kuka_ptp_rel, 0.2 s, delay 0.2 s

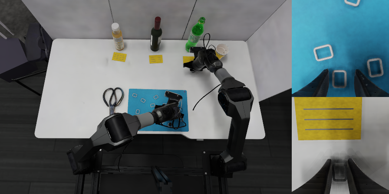R joints 11 136 -104 -5 51 12, 505 -228 19, 22 0 -98, 0 -100 0, 18. L joints -64 129 -88 17 46 -56, 247 -77 21, 23 -6 -97, -31 -95 -1, 32. Camera 40 47 912, 30 -1 -95, 2 -100 1

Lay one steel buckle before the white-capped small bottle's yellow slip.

R: PTP_REL {A1 -0.14, A2 -0.11, A3 -0.76, A4 0.01, A5 1.20, A6 -0.05}
R: GRIP(33.3)
L: PTP_REL {A1 -0.14, A2 -0.50, A3 0.46, A4 0.55, A5 -0.04, A6 -0.52}
L: GRIP(21.2)
